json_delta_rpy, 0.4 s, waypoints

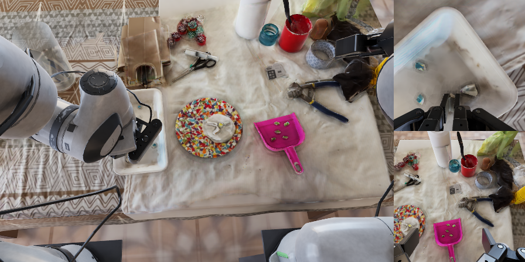R 350 -344 400, 48 2 -87, 1 -100 -1, 88. L 329 153 21, 0 0 -100, -82 57 1, 12. Camera -3 -2 863, 41 -5 -91, -6 -100 2

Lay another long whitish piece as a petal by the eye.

{"left": {"position": {"x": -4.2, "y": -1.3, "z": 42.1}, "rotation": {"roll": 0.4, "pitch": 0.4, "yaw": -0.2}, "grip": 0.00}}
